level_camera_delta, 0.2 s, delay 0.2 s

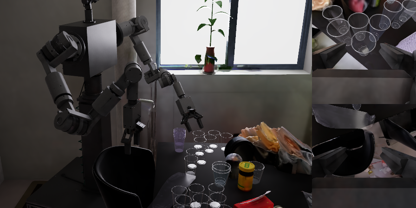R -100 678 1308, -3 100 0, -34 -1 -94, 74. L 237 848 1878, 37 76 -53, -82 0 -57, 74. Camera 949, 0 34 94, 100 0 0

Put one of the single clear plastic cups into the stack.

R500500500500500500500 L514529478500500500500
